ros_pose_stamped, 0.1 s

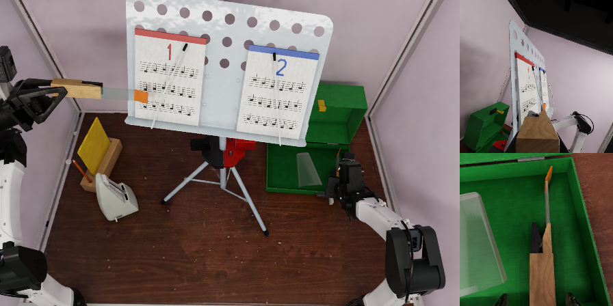R 418 -378 64, 64 -8 -77, -15 -99 -2, 47. L 340 313 598, 30 -92 27, -92 -20 34, 26. Camera -123 -12 1113, 53 0 -85, 1 -100 1
right_pose: {position: {x: 0.4178, y: -0.3775, z: 0.0643}, orientation: {x: 0.937, y: -0.073, z: 0.341, w: 0.018}}
right_gripper: {position: 0.0470}
left_pose: {position: {x: 0.3402, y: 0.3129, z: 0.5983}, orientation: {x: 0.544, y: -0.261, z: 0.550, w: 0.578}}
left_gripper: {position: 0.0255}

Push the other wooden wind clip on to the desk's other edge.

right_pose: {position: {x: 0.4169, y: -0.3816, z: 0.0634}, orientation: {x: 0.937, y: -0.074, z: 0.340, w: 0.026}}
right_gripper: {position: 0.0481}
left_pose: {position: {x: 0.3595, y: 0.3215, z: 0.5930}, orientation: {x: 0.553, y: -0.217, z: 0.542, w: 0.594}}
left_gripper: {position: 0.0000}
